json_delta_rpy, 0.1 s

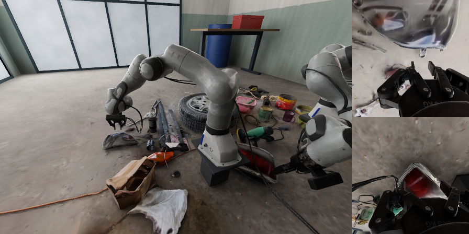R -222 189 155, 38 -8 -92, 11 99 -4, 87. L 541 954 80, 10 12 -99, 13 98 13, 41. Camera -492 829 740, 81 -28 -51, -33 -94 0

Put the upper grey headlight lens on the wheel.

{"left": {"position": {"x": -3.0, "y": 5.8, "z": -8.3}, "rotation": {"roll": -0.1, "pitch": 0.3, "yaw": 0.1}}}
